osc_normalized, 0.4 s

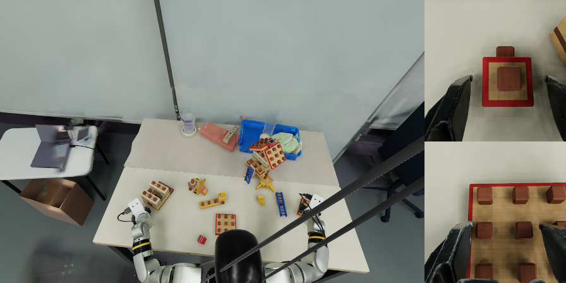R 343 -410 34, 63 -32 -71, -46 -89 0, 54. L 301 401 19, 55 43 -72, 63 -78 2, 55. Camera -103 78 1016, 66 -1 -75, 2 -100 3

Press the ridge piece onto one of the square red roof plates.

[0.005, -0.001, -0.007, 0.006, -0.003, -0.006, 0.67, 0.001, -0.001, -0.009, 0.004, 0.008, 0.002, 0.63]
